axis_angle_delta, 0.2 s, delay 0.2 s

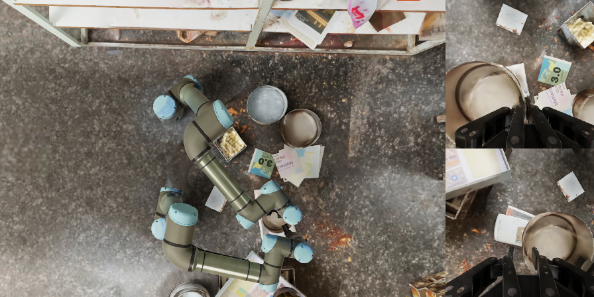R 604 -292 305, 0 0 -100, -51 86 0, 35. L 565 -151 264, -1 0 -100, 3 100 0, 5. Camera 243 150 1995, 3 -3 -100, 100 2 3

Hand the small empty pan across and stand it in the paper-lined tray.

right position: 0.0 0.0 -4.3; rotation: 0.18 0.86 0.48 0.1; gripper: 3.0
left rotation: -0.59 0.03 0.80 0.1; gripper: 0.0
